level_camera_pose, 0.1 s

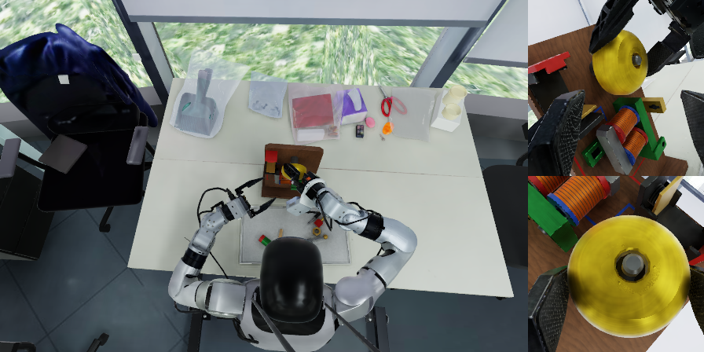R 83 789 373, -43 49 76, -70 -71 6, 70. L 3 798 319, 86 -18 47, 50 36 -78, 60. Camera 1038, -1 91 41, 100 1 0
R521697343457549576430429506070 L501699330586482547550536422060

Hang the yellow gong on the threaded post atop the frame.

R521697344457549576429429506055 L501699330586482547551536422060
